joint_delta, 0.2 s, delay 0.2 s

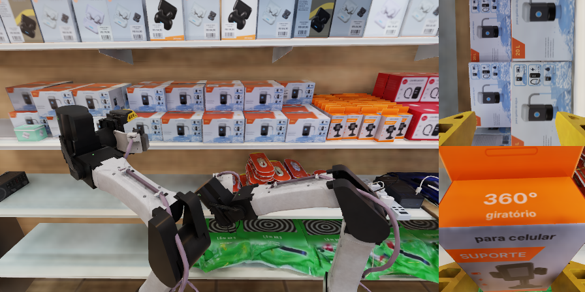R joints 66 91 64 -19 58 36, 286 61 110, 92 -1 -38, 2 -100 8, 49. L joints 56 62 73 0 81 80, 263 328 376, 91 -41 2, 2 0 -100, 62. Camera -318 74 568, 92 1 -39, 1 -100 0

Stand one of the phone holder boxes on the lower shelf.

R485637614567502497490 L494497506508493481499
